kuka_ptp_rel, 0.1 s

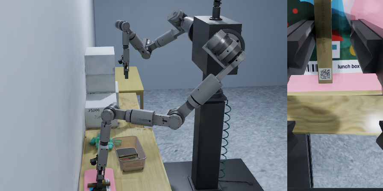R joints 131 -52 -83 -100 51 139 27, 399 -474 290, 1 -1 -100, 3 -100 1, 74. L joints 46 94 -91 -51 -2 84 -24, 580 377 28, 15 0 -99, 6 -100 1, 34. Camera 512 1774 972, -10 -93 -34, -99 10 0

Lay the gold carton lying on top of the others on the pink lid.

L: PTP_REL {A1 0.02, A2 0.04, A3 0.10, A4 -0.52, A5 0.17, A6 0.52, A7 -0.13}
L: GRIP(35.4)
